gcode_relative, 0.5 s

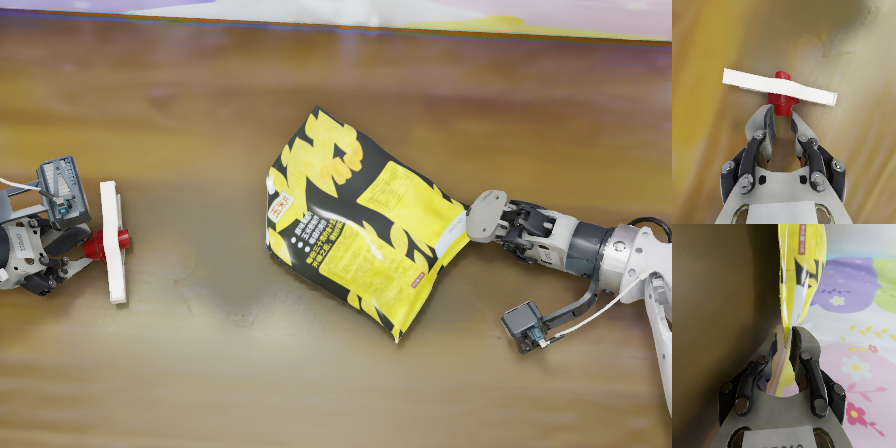R 511 -150 30, 32 90 -29, 10 28 96, 16. L 448 282 21, 22 -57 -79, -91 -42 5, 20. Camera 178 -16 1055, 30 2 -96, 6 -100 0

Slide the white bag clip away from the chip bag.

T1 G91 G1 X0.0 Y0.0 Z0.0 A0.0 B0.0 C0.0 S12.6
T2 G91 G1 X-3.6 Y8.8 Z0.1 A0.0 B0.0 C0.0 S0.0
